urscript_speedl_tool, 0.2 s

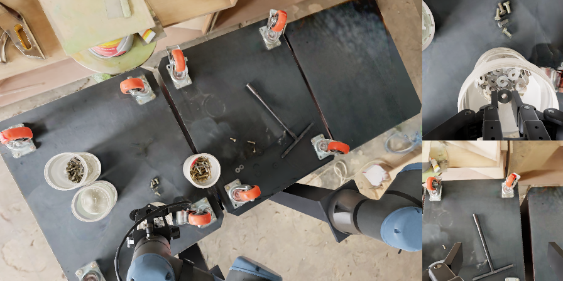R 533 268 168, -24 86 44, 90 3 44, 88. L -13 693 -205, 0 100 0, 99 0 11, 18. Camera 829, 22 97 7, 98 -22 0

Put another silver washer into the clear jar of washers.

speedl(in_tool([0.000, 0.000, 0.000, 0.00, 0.00, 0.00]), a=5) # right
rq_move(0) # right
speedl(in_tool([-0.001, 0.003, 0.021, 0.00, 0.00, 0.00]), a=5) # left
rq_move(164) # left
